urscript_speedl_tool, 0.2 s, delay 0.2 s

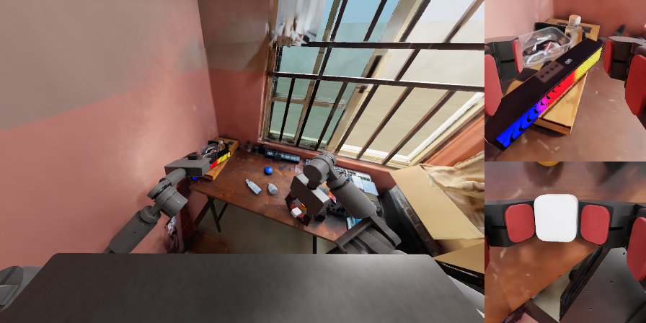R 322 783 377, 4 100 2, 44 0 -90, 6. L -237 560 662, 9 43 90, 100 -1 -10, 106. Base. Head 0 43. Camera 795, 0 68 73, 100 0 0

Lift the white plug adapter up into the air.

speedl(in_tool([0.001, 0.001, -0.049, 0.00, 0.00, 0.00]), a=5) # right
rq_move(255) # right
speedl(in_tool([0.000, 0.000, 0.000, 0.00, 0.00, 0.00]), a=5) # left
rq_move(0) # left
set_base([0.000, 0.000, 0.00])
set_head([0.00, 0.00])
